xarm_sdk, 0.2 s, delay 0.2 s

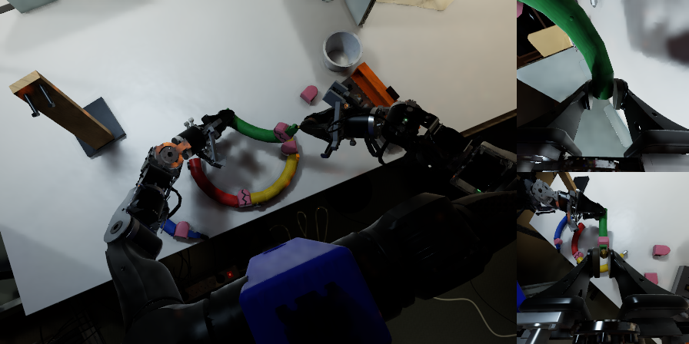R 250 -171 199, 49 63 -61, 55 -76 -34, 12. L 369 -27 79, 31 -85 -43, 14 48 -86, 30. Camera 93 12 919, 14 -6 -99, -41 -91 0
right.set_servo_cartesian([249.7, -171.2, 198.9, -150.6, -46.0, 13.9])
right.set_gripper_position(123)
left.set_servo_cartesian([369.3, -27.2, 79.2, -116.2, 15.7, -167.7])
left.set_gripper_position(302)

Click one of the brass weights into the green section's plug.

right.set_servo_cartesian([254.0, -157.3, 177.4, -150.6, -45.9, 13.7])
right.set_gripper_position(0)
left.set_servo_cartesian([369.3, -26.8, 78.9, -116.3, 15.6, -168.0])
left.set_gripper_position(0)
